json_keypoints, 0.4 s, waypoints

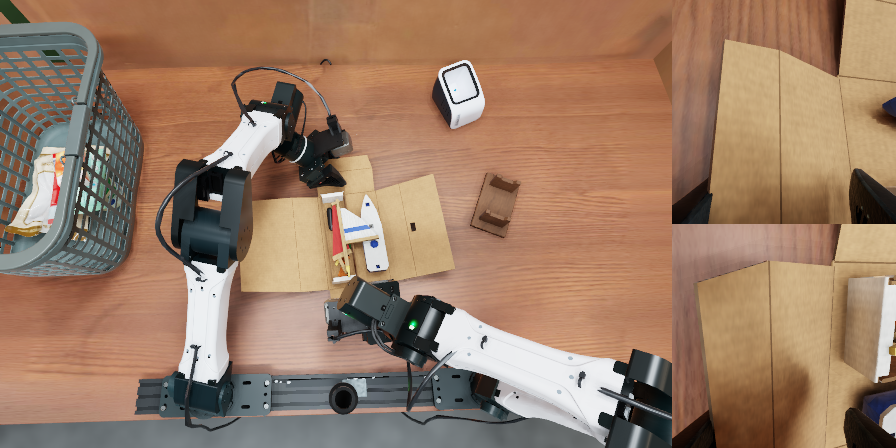R 154 -37 42, 30 19 -94, 95 7 32, 54. L 444 14 25, -11 -72 -68, -97 -8 24, 54. Camera 60 30 793, 33 -1 -95, -3 -100 0
{"right": {"points": [118.5, -59.2, 153.9, 119.2, -39.5, 29.8, 189.6, -34.2, 53.4]}, "left": {"points": [457.8, 101.1, 106.6, 408.4, 11.2, 34.1, 480.0, 17.0, 16.1]}}

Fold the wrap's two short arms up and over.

{"right": {"points": [140.9, -53.1, 182.3, 145.1, -30.6, 58.8, 214.2, -24.5, 84.4]}, "left": {"points": [439.5, 95.0, 153.6, 392.4, 6.5, 77.7, 465.9, 12.5, 62.4]}}
